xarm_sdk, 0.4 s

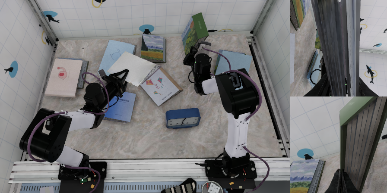R 540 -194 128, 99 6 -13, 1 -94 -35, 2. L 361 112 189, 80 -60 -2, 9 8 99, 25. Camera -172 -7 943, 49 5 -87, 0 -100 -5
right.set_servo_cartesian([540.0, -194.3, 127.7, -110.3, -68.3, -67.4])
right.set_gripper_position(17)
left.set_servo_cartesian([361.3, 112.1, 189.4, 91.2, 6.7, 53.2])
left.set_gripper_position(229)

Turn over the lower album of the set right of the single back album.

right.set_servo_cartesian([531.5, -213.8, 108.2, -248.5, -51.7, 73.4])
right.set_gripper_position(0)
left.set_servo_cartesian([361.3, 112.1, 189.6, 91.1, 6.7, 53.2])
left.set_gripper_position(0)
